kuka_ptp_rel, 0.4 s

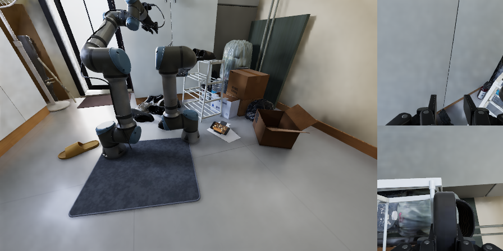R joints 85 -92 115 -201 -142 -85, 508 -399 539, 57 -82 0, -5 -4 100, 23. L joints -113 -96 -54 -64 81 2, 538 -141 727, 70 -48 -53, -53 -85 7, 38. Camera -847 3 700, 80 -25 -54, -30 -95 0

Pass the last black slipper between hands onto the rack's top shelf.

R: PTP_REL {A1 -0.01, A2 -0.21, A3 -0.21, A4 0.42, A5 0.09, A6 0.03}
R: GRIP(51.8)
L: GRIP(37.8)
